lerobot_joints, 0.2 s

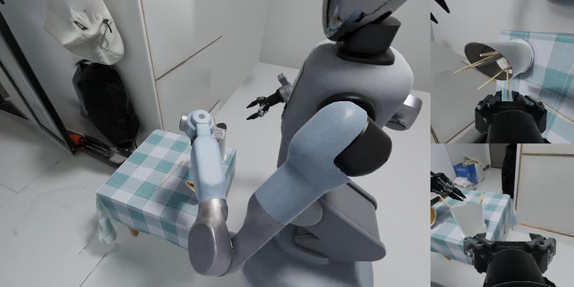R joints -113 77 72 135 19 -31 -38, 294 -334 163, 78 22 -59, 26 -97 -1, 103. L joints 24 -62 23 -110 53 -18 63, 449 -86 139, 33 -56 -76, -8 79 -61, 25. Camera 111 569 775, 27 -70 -67, -93 -36 0
{"right_j1.pos": -112.8, "right_j2.pos": 77.3, "right_j3.pos": 71.6, "right_j4.pos": 134.7, "right_j5.pos": 18.9, "right_j6.pos": -31.3, "right_j7.pos": -38.5, "right_grip.pos": 100, "left_j1.pos": 24.1, "left_j2.pos": -61.6, "left_j3.pos": 22.9, "left_j4.pos": -109.7, "left_j5.pos": 53.1, "left_j6.pos": -17.7, "left_j7.pos": 63.3, "left_grip.pos": 24}

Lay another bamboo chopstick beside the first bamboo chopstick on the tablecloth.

{"right_j1.pos": -112.8, "right_j2.pos": 77.3, "right_j3.pos": 71.6, "right_j4.pos": 134.7, "right_j5.pos": 18.9, "right_j6.pos": -31.3, "right_j7.pos": -38.5, "right_grip.pos": 100, "left_j1.pos": 24.0, "left_j2.pos": -62.0, "left_j3.pos": 23.1, "left_j4.pos": -108.8, "left_j5.pos": 52.9, "left_j6.pos": -17.9, "left_j7.pos": 63.5, "left_grip.pos": 0}
